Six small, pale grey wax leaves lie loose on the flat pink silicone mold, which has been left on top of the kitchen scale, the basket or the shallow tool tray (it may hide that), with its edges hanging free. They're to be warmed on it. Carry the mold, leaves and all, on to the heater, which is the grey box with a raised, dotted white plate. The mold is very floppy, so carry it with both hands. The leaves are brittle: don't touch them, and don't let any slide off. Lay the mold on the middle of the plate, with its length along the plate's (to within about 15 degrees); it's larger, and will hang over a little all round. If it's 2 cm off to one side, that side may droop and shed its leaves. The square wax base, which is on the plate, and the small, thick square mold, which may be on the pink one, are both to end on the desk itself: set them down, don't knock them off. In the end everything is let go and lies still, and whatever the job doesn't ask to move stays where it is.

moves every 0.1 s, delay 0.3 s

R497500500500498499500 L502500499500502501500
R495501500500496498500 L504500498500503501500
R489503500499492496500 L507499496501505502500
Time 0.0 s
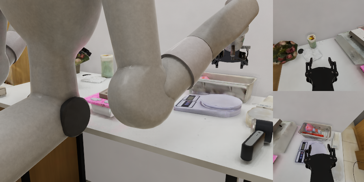C516 R578542470525560576596498471071e507534370 L438543555559559555568500427071e386535448

R484504499499489494500 L510499494502507502500
R480504499499486492494 L512498493502510503500
R477506498499484491494 L513498492501511504500
R476506498498483490493 L514497492502512504493
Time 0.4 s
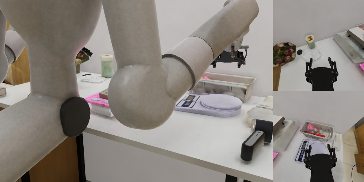C516 R575542470521558578597494479071e507533368 L441543554561560552564502423071e384535450

R476506498497483491500 L516496491502513504493e477490518
R476505498497483491495 L517496490502514505493e475487521
R477505498497483490500 L514497491503514506500
R476505498497483490495 L516496490502514505500
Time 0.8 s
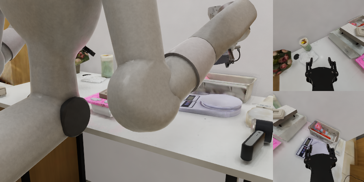C516 R566543470510557582598480502064e508531360 L446541550566562543550507414067e379533454

R477504498497483490500 L516495491502513505500
R477504498497483490495e520484482 L516493491503513505495e481481527
R478504498496484490500e524482483 L516494491503514505495e479478529
R478505497495483490495 L513496492503514507494
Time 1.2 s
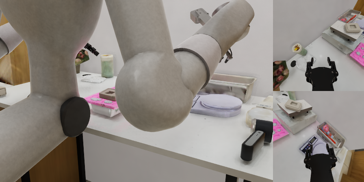C516 R556544470498559581591467526059e513527354 L453540546568566532532512406062e372528463

R477504498496483490500 L515494491502513506500
R478503499496483490495 L515492491502513505495
R478502500496483490500e528480495 L515493492502513505500e492475529
R479501500496483490495e532477496 L515493492503513506495e492471531
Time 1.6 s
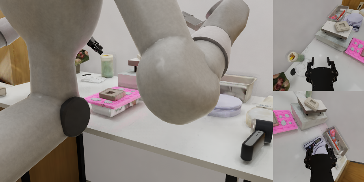C516 R547546470488564576576457548054e521521349 L460537542569570520512517402056e366520473

R479502498495483489500 L512494494504513507500
R479501499496483490500 L515493491502514505500
R479500501496483490500 L515492493502513505500
R480501501496483490495e532478510 L515492493503513506495e507475526
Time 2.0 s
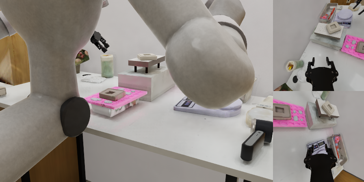C516 R538547469479570568556451567048e530515348 L466535537566575509491520402051e365512484

R480500501496483490495e533475513 L516492492503513505495e508472526
R482501499495483490494 L513493494503513506494
R481499501495482490500 L515493492502514506500
R481498503496483491500e521489524 L517492492502513505500
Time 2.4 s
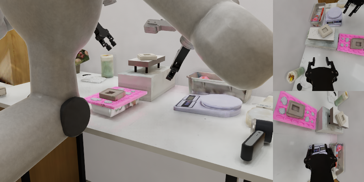C516 R528548469473577558531450581044e540509352 L472532533561579499471521407048e370505494

R480498504497483491500e521488526 L517493492502513505500e515473521
R483499502496483490500 L515493492502513505500
R481498503496483491500 L514493494503513506500
R479498505496483492500e510498533 L516494492503513506500
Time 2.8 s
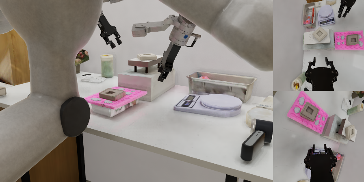C516 R519550468471585544503455589040e548505360 L479530529553584489452520415043e376497502

R479500505496482493500e518484535 L516495492503513506500
R483499504496482492495 L516496492502514505495
R485499504496483491495 L515496493502514506495
R483499505496483491500 L515497493502513506500
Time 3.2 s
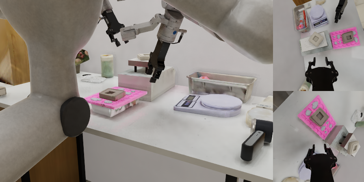C516 R510551467472591530476463590040e553503372 L485528525544588483435518426043e384485509

R483499506496482491500 L516497493503513506500
R484499506496482492500 L516499493502513506500
R484500506496482492500 L515500493502513506500
R483502506496482493500 L514502494503513506500
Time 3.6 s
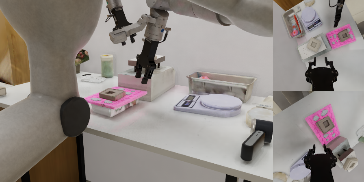C516 R502553467476596516450474583036e559494387 L491527521533592477420514441039e395472513

R483502506496482493500 L515504493503513506500
R490501505498489495500e496476530 L509502497502507504500
R491501505498490496500e494480526 L506502499501505503500
R491502503497489496500 L506503498500506503500e520485494
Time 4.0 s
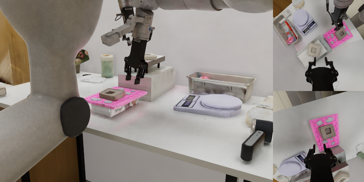C516 R495554468483599503429486569036e559484405 L497528517520594474409508458039e408461513

R489503503497489496500 L507504497501507503500
R493502502499494498500e494484518 L504502501502504502500
R494501502499495498500e494480516 L503501499501502502500
R498500503499494497500 L504501498500503501500e512487494
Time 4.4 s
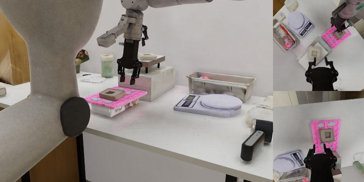C516 R491555469489599497418493557036e556477416 L500529516514595472406504467039e417456511

R495502502499493498500 L504502499500504501500e513487493
R495503501498494498500e491483516 L502502502502503502500
R496502501499496498500e491478516 L502501500
R498499504500496497500 L503501499501503501500
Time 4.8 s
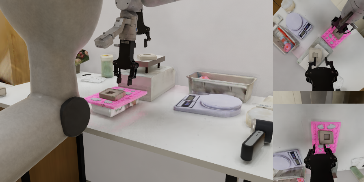C516 R489556469492599494413496550036e554472422 L502530515510595472404502472039e422453509

R497501502499495498500 L503502500500504502500e514492493
R497501501499497499500e493489510 L502502499e512492494
Re496489506 L500500503
R502499503
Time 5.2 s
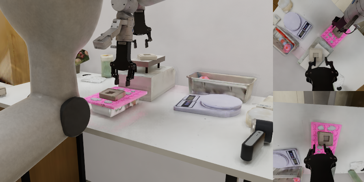C516 R487557469495599491410499544036e551467427 L503531514508596472403501476039e425451508

hold
hold
hold
hold
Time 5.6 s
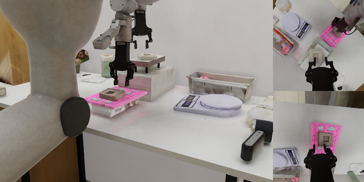C516 R486558469496599491410500543036e549465429 L503531514506596473403500477039e428449506

R498501497 L500503500
R496501495500501500500 L500505500500501500500
R493505492500502500509e496487505 L499509499
R492508490500503500509e494483507 L499513499501502500500e505498497
R496508492500501499510 L499515498500503500500e506497496
R496510494500501500506 L498513498
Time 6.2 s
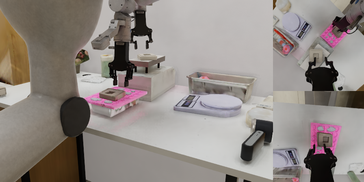C516 R485558468495599491410500544037e549465429 L504532514506596473403500478039e428450506

R497511496 L499511500
R498512496e493492508 L499509500
R499509498e492488508 L499506500
R503505502 L499505500
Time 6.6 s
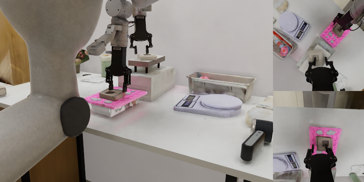C516 R483562466495599491412500547048e547462432 L503537514506596473402500480039e430450506

R502504502 L499503500e504496497
R501503501 L499502500e504495497
R500502499500500500460e496495503 L500500501501501501469
R499501499500500500460e497495503 L500500500501500500469
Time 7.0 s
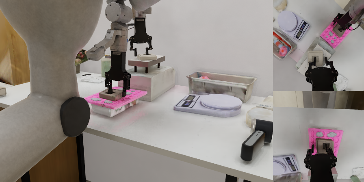C516 R483565465495599491412500547048e546460433 L503539514506596472402500480039e430450506

R501499501500500499471 L500500499500500500480
R500499500500500499477 L499501500500500500491
R500499500500500500477 L500501500500500500491
R500500500500500500477 L500501500500500500491
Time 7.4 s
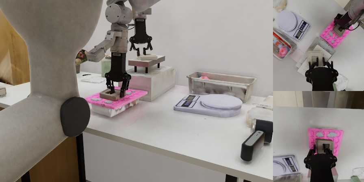C516 R483566465495599491412500547031e545459434 L503539514506596473402500480018e431449505

R500497500 L500498500
R500495500 L500496500
R500490500 L500490500
R501486500 L500485499
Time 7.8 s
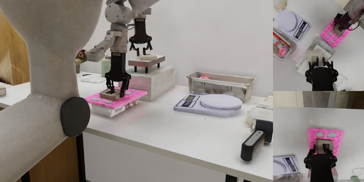C516 R483566465495599491412500547031e545458434 L503539514506596473402500480018e431449505

R501484501 L501482500
R500484501e498482498 L501482500
R500487501e497482500 L501487501
R502491502 L500491501
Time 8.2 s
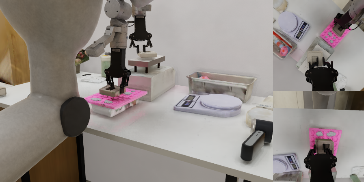C516 R483562465495599491412500547031e545456434 L503535514505596473402500481018e430447505

R501496500 L500495500
L500496500
L500498499
hold
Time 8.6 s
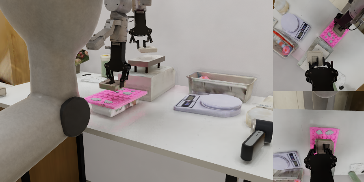C516 R483557465495599491412500547031e545451433 L503531514505596473402500481018e430445504

hold
R505500497 L494499501
R510500495500502500490 L488499502
R517500492500504500490 L476501505500501500490
R522500490500505500490 L467503505501502500490
R516500493500504500490 L476502504
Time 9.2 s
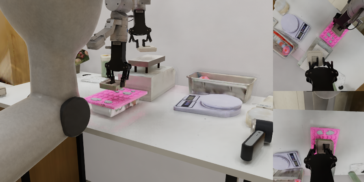C516 R484557464495599491412500547031e546451432 L502531514506596473402500481018e428444505

R517501493500504500490 L477503503500502500490
R521502490501504500490e511493481 L471507504
R524502488500505500490e513494478 L466509506500502500490
R526502487500506500490 L467511504
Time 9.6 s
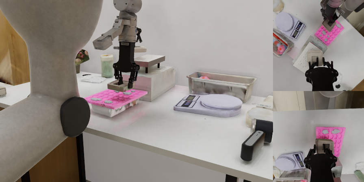C516 R491557461495599491415500552031e550450426 L492532515505596473402500483018e419441507

R528504486500506500490 L467513504500503500490
R528504486500506500490 L467514504
R528505486500506500490 L469516504500502500490
R528506486500507500490e516512465 L469519503500503500490
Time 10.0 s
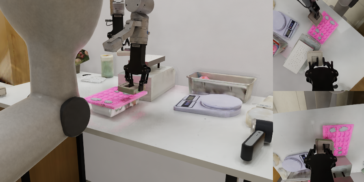C516 R500558456494599491418500558031e555449417 L479536517504596473401500486018e409440509

R527507486500507500490e515515465 L471519502500503500490e476514505
R524510485500507501490 L472522501499503501490e477519505
R525512484500507501490 L474525500499503500490
R524512485500506501490 L475526500499503500490
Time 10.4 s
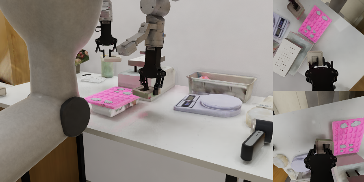C516 R512560451494600492423501564031e561450405 L466542519503596473401501490018e400442510

R522514487499506500490e506518472 L477528500499503500490
R521516488499506500490e505521475 L480531500499504500490e487524503
R518518487499506501490 L481531499499503501490e488526503
R515517489500505501490 L487530499499502500490
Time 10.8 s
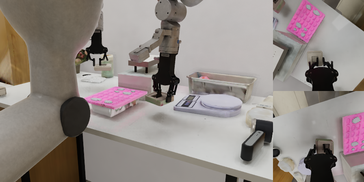C516 R522564445493600493429500570031e564454394 L456552520502596473400501494018e393448512

R512515492500504500490 L492527499500503500490
R509513493499504500490 L493524499
R508510495e501512490 L494520499500502500490e497518501
R505506496e501512490 L496511500e495514500
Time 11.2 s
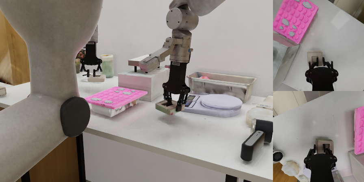C516 R529570442492599494434500575031e565460387 L450564520501596473400500499018e389456513

R502507495 L498509499
R502508497500501500490 L499510501
R503507498 L499510500500501500490
R502506497500502500490 L499508500
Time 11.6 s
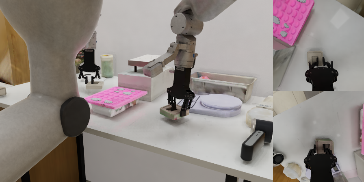C516 R532574440492599493436500577031e566463384 L448570519500596473400500501018e389461513

R502505498 L499508500
R502505498 L498508500500501501490
R502504498 L499506500
R501505498 L499505500e499508500
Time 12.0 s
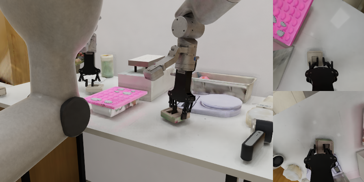C516 R532576440492599494437500578031e566464384 L448573520500596473400501502018e390463513

R501506499 L499506500e498509500
R500504499 L499505500
R500502499e500505498 L500502501
Re500505498
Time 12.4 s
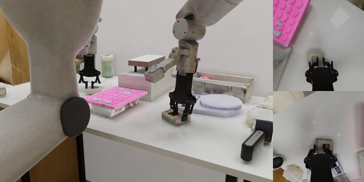C516 R533577439492600494438500578031e566464384 L448575519499596473400500503018e390465513

R499502498
hold
hold
hold
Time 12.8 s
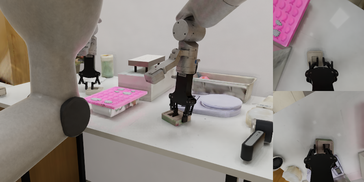C516 R533578439492599494438500578031e566465383 L447576519499596473400500503018e390466513

hold
R500500500500500500516 L500500500500500500520
R500500500500500500516 L500500500500500500520
R500500500500500500514 L499500500500500500516
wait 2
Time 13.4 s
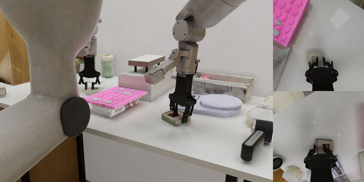C516 R533578439492599494438500578037e566466383 L447576520499596473400500503027e390466513

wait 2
R500497500 L500497500
R500493500 L500494500
R499485501502500501500 L501487499500501498500
R499480502504500503500 L501481498500501496500
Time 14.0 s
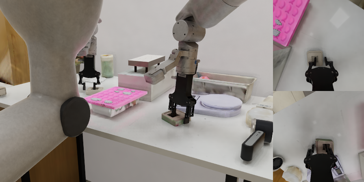C516 R533578439492599494438500578046e566465383 L447576520499596473400500503036e390466513

R497477504507500505500 L502478497500501492500
R494475506510499506500 L502477495501502489500
R490476509514498508495 L502479491502502486500
R487479511516498510495 L504480487502503483500
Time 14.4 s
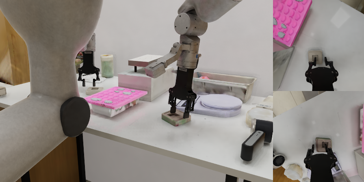C516 R532572439489599497437495578046e565464377 L447571519503596473400504504036e385463512

R485483511516499511493 L503484483501503482500
R483486511516499510500 L504486481501503483500
R481489511515499510495 L504489478501503483500
R479492511515498511500 L504491477501503482500e466511479
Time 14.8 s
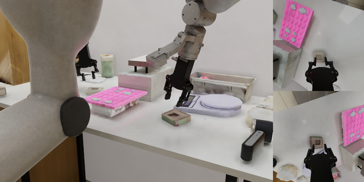C516 R527563443476596516437472572041e563463364 L449563515522594475403525508036e371461508

R478495511515498511495 L503495476500503483496e469512479
R478497510514498511500 L503496476500503483500
R478500511514498511500 L504497475501503483500
R479502511514498510500 L504499475501502483500
